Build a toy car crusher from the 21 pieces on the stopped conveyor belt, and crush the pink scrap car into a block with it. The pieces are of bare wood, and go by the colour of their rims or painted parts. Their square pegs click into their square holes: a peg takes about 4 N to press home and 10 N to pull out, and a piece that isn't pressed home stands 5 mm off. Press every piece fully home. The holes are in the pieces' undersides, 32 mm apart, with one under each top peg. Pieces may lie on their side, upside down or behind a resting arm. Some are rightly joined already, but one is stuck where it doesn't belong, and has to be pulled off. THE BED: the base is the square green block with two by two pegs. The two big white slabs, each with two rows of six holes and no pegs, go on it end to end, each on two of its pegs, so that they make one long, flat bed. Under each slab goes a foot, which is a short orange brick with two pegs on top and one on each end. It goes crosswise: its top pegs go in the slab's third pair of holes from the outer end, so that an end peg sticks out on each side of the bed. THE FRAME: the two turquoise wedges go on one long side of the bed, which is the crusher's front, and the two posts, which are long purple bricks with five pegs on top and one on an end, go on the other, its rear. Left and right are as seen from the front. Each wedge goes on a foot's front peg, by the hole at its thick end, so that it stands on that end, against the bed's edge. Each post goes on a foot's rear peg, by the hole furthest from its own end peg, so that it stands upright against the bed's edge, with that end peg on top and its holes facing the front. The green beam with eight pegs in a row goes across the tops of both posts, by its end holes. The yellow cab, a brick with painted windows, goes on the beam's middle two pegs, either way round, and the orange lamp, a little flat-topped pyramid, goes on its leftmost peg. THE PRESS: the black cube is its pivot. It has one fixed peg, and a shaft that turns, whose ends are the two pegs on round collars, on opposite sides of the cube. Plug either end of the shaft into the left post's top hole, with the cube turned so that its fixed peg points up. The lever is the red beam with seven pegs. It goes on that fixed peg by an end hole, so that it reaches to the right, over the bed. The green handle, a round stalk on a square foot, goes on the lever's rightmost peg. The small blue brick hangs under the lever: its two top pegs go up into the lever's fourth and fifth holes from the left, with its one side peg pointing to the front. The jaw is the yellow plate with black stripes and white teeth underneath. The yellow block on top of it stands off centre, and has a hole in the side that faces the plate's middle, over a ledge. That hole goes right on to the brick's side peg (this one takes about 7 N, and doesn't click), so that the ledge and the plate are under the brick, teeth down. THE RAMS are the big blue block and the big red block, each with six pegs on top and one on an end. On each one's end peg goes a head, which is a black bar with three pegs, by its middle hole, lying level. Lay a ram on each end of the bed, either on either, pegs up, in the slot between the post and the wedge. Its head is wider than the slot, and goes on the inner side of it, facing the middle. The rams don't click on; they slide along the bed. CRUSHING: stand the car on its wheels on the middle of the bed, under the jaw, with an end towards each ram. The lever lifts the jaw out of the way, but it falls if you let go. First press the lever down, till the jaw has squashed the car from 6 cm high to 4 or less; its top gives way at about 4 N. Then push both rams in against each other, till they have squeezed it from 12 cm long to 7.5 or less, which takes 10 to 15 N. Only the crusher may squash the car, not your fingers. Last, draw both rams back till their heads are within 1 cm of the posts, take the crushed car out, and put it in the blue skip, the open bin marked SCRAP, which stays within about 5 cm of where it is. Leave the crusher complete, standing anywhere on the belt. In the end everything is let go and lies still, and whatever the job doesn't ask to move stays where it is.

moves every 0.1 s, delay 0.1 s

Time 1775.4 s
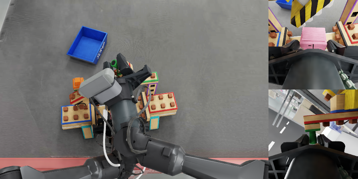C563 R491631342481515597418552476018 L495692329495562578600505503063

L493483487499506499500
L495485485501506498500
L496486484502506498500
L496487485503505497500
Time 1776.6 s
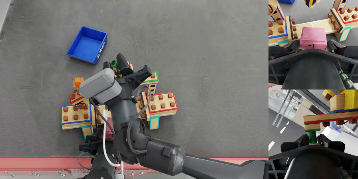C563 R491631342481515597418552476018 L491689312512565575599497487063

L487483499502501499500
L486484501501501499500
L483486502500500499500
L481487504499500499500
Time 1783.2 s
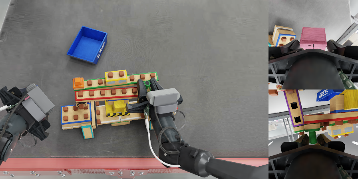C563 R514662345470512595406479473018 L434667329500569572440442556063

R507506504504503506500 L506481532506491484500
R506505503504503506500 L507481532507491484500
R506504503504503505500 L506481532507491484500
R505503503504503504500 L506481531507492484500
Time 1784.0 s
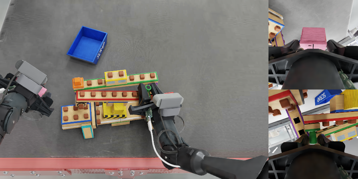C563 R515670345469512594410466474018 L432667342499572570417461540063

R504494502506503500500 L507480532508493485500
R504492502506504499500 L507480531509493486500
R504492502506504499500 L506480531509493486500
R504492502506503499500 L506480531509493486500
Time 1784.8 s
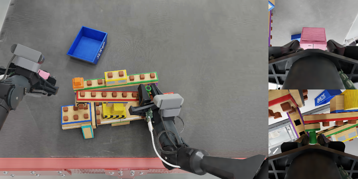C563 R515671345468512594410465474018 L432670354502573568406478526063

R504492502506504500500 L507478531510493487500
R504492502506503499500 L506477525510495489500
R504492502506503499500 L506476523510496490500
R504492502506504499500 L507475522511497490500
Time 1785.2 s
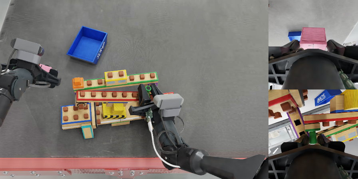C563 R515671345468512594410465474018 L432672359502574568403484520063

R504492502506504499500 L506475522511497490500
R504492502506503499500 L506474521511497492500
R504492502506504500500 L506473520511497492500
R504492502506504500500 L506473520511497492500
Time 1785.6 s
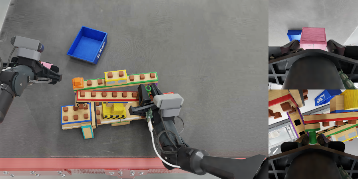C563 R515671345468512594410465474018 L432673361504574567402489517063

R504492502506504499500 L506474521511497492500
R504492502506504499500 L506474520511497492500
R504492502506503499500 L505472517512498493500
R504492502506503500500 L505471514512499494500
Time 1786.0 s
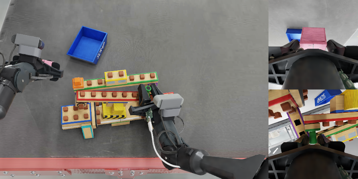C563 R515671345468512594410465474018 L433674364504574567401492515063

R504492502506504500500 L504470513512499494500
R504492502506504499500 L504470513512499495500
R504492502506504499500 L504470513512499495500
R504492502506504499500 L504470513512499495500
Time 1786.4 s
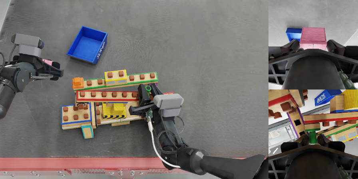C563 R515671345468512594410465474018 L433674364504574567401493514063

R504492502506504499500 L504470513512499495500
R504492502506504499500 L504470513512499495500
R504492502506504499500 L504470513512499495500
R504492502506504499500 L504470512512500496500
R504492502506504500500 L504470512512500496500
R504492502505503500500 L503474510510500496500
R504492502504503500500 L503476509509500497500
R504492502504502500500 L502476508509500497500
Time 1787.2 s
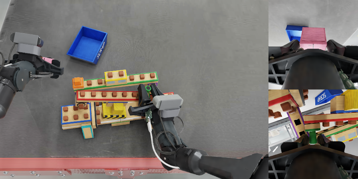C563 R515670345469511595409466474018 L433672365505572569401494513063

R504492502504502500500 L502477508509500497500
R504492502504502501500 L502478508508500497500
R504492502504502501500 L502478508508500498500
R504492502504502501500 L502478508509500498500
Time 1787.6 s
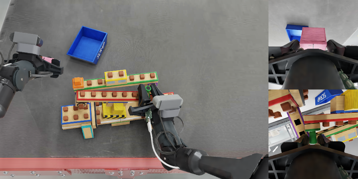C563 R515670345469511595409466474018 L433672366505572569401495513063

R504492502504503500500 L503479507508500498500
R504492502504503500500 L503480507508500498500
R504493502504502500500 L503480507508500498500
R504493502503502501500 L503480507508500498500
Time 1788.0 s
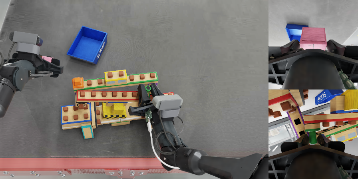C563 R515670345469510595409467474018 L433672366505572570401495513063

R504493502503502501500 L503480507508500498500
R504494502503502501500 L503480507508500498500
R504494502503502501500 L503480507508500498500
R504493502503502501500 L503480507508500498500
R504493502503502501500 L503480507508501498500
R504494502503502501500 L504480507508501498500
R504494502503502501500 L503480507508501498500
R500500500500500500500 L500500500500500500500
hold
L500497501
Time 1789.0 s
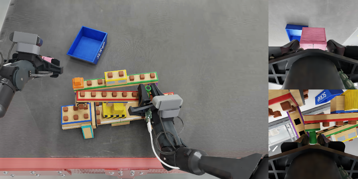C563 R515670345469510595409467474018 L433673365505573568401494513063

L501492503503500499500
L502489504505500498500
L502488504505500498500
L502488504505500498500
L502488504505500499500
L502488504505500499500
R500499500500500500524 L506487511505501498500
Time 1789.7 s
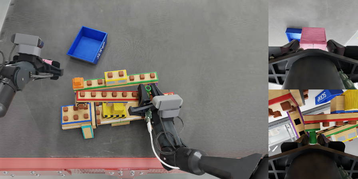C563 R515670345469510595409467474018 L433674365504575566401494513063

R500500501500500500524 L511486518506502497500
R501499501501500500513 L518483529507504497500
R505498503 L523480536508505496500
R507498501501503501500 L527479540509506495500
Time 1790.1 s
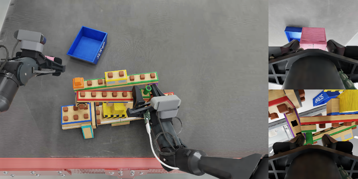C563 R513670344466511594410467471041 L434675370505575566401494514063

R508498498501504501500 L530479540510506495500
R508498498501504501500 L525479531509505495500
R510497495501504501500 L526477530510505495500
R511496492501503500500 L528474533511506495500
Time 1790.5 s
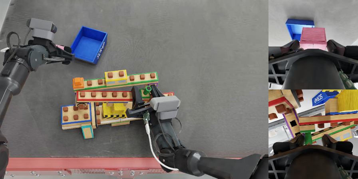C563 R512670344467510594410466472041 L441677381511573568402496519063

R511496492501503500500 L525473528511505495500
R513493491501503501500 L528473529511506494500
R515491490501504502500 L531472530512506494500
R515492492501504502500 L526470524511505495500
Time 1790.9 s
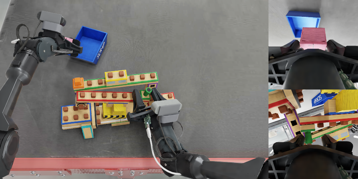C563 R513670340466511593411466471041 L448678391516571569403498525063

R516492492501504502500 L525476521510504495500
R518491492501504503500 L525480521510504495500
R521491491501504503500 L523485520509504495500
R522492492501504503500 L520488518508503496500
